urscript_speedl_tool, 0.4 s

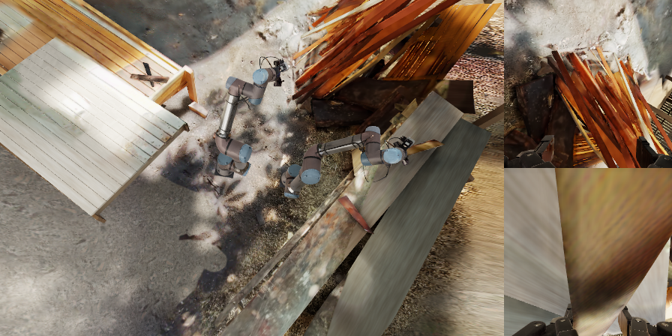R 992 1360 646, 68 63 37, -36 -15 92, 48. L 292 1323 1145, 54 58 61, -9 -68 73, 87. Camera 1822, 7 93 36, 100 -8 0

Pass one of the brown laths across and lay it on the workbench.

speedl(in_tool([0.029, -0.002, 0.026, -0.05, 0.05, -0.02]), a=5) # right
rq_move(230) # right
speedl(in_tool([0.000, 0.000, 0.000, 0.00, 0.00, 0.00]), a=5) # left
rq_move(1) # left
